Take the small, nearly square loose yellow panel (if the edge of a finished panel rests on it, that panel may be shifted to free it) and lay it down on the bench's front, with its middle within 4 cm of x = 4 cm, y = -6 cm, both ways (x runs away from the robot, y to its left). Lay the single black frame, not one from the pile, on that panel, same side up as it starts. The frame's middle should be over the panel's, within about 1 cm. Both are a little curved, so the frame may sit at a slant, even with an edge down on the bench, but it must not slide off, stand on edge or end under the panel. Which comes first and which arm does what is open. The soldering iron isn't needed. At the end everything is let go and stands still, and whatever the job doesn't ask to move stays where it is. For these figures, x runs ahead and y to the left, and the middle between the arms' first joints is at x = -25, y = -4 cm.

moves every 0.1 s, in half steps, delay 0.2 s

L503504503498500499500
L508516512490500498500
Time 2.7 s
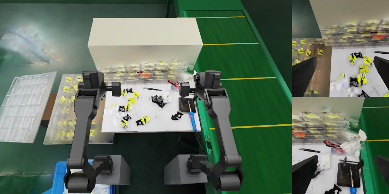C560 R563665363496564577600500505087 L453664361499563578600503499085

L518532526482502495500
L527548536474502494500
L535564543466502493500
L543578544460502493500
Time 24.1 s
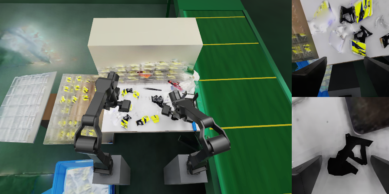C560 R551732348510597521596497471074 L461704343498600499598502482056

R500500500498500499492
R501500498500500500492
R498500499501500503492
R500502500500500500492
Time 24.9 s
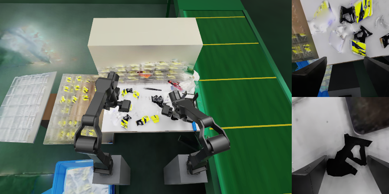C560 R551732348510597521596497471059 L461704343498600499598502482056

R500486500500500500495
R501480503500500500495
R499476502500500500506
R500474500
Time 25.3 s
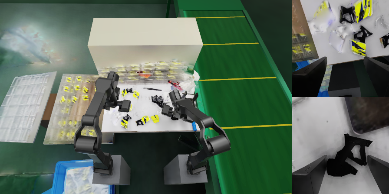C560 R551731347510597520596496471058 L461704343498600499598502482056

R500474500
R500472500
R499482502
R499494502
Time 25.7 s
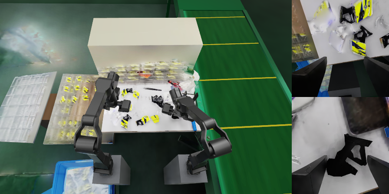C560 R551726348510598520596496471058 L461704343498600499598502482056

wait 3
R496500500500496500500
R482500502500484500500
R465498501497468501500
R451498500497452501500
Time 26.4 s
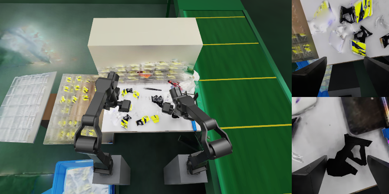C560 R550724348510597520596496472058 L461704343498600499598502482056

R438498500497440501500
R431498497498432499500
R425498494500428500500
R422498491501426503500
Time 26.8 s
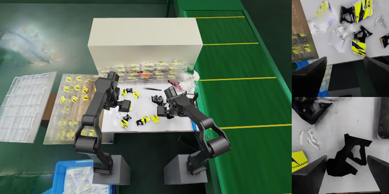C560 R540724347501598520600497507058 L461704343498600499598502482056

R425498488501428503500
R432496487502434501500
R443496487504444501500
R458498488504458501500
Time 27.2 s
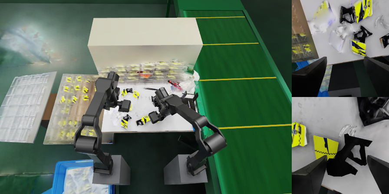C560 R526724345490598517584500555058 L461704343498600499598502482056

R473498492501474503500
R488498498500490500500
hold
hold
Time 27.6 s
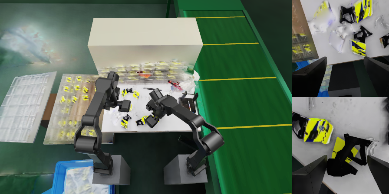C560 R518724343484598514567500574058 L461704343498600499598502482056

hold
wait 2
R500512500508502497500
R498522499518502492500
R497518497514500492500
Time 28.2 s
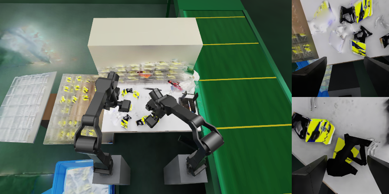C560 R518724343485598515567499574058 L461704343498600499598502482056

R499514497511500494500
R498516499513500494500
R498518499513500494500
R500514500508500497500
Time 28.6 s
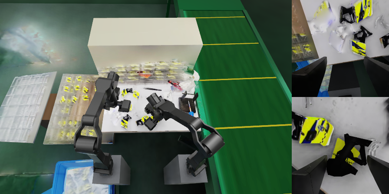C560 R518728343490596524567489574058 L461704343498600499598502482056

R500512500
R498510499
R501510498
R501508496
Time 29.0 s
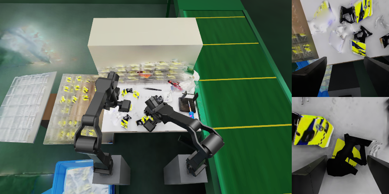C560 R518730343491595530566483573058 L461704343498600499598502482056

R501508496
R503506497498500499514
R504506495498500499512
R501506496498500499506
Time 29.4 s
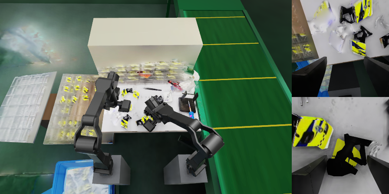C560 R517730343491595531566483573061 L461704343498600499598502482056

R500500500500500500500
R500500500500500500500
R496498500
hold
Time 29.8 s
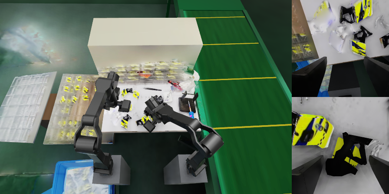C560 R518731343492595529566483573069 L461704343498600499598502482056

hold
R501496498
R501490498
R500480500
R497472501
R498470499
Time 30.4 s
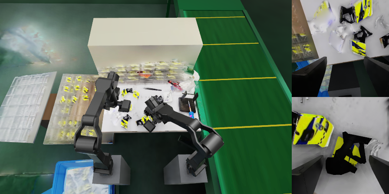C560 R518730343492595529566483573069 L461704343498600499598502482056

R500472500
R500482500
R499492502
hold
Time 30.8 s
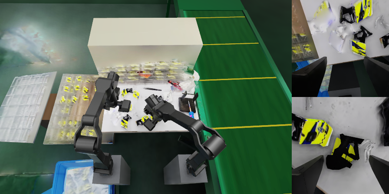C560 R518725343492595529566483573069 L461704343498600499598502482056

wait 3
R516492504499508502500
R558468512495530509500
R605442513490556515500
R629428505488570519500
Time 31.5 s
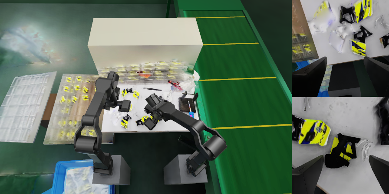C560 R520723344492595529569484570069 L461704343498600499598502482056

R619436492489566517500
R580456488493546512500
R531480493498520506500
R505496498
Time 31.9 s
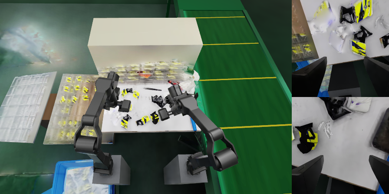C560 R542710344494596526594497534069 L461704343498600499598502482056

hold
hold
hold
hold
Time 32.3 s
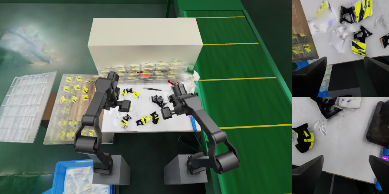C560 R544709344494597525596498529069 L461704343498600499598502482056

hold
hold
hold
hold
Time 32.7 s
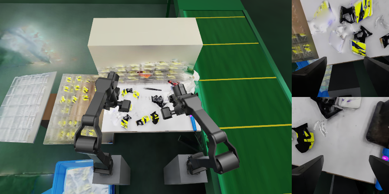C560 R544709344494597525596498529069 L461704343498600499598502482056

hold
hold
hold
hold
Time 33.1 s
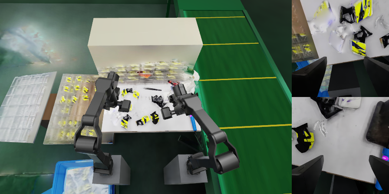C560 R544709344494596525596498529069 L461704343498600499598502482056

hold
hold
hold
hold
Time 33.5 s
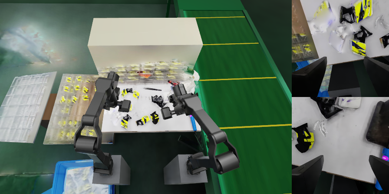C560 R544709344494597525596498529069 L461704343498600499598502482056

done
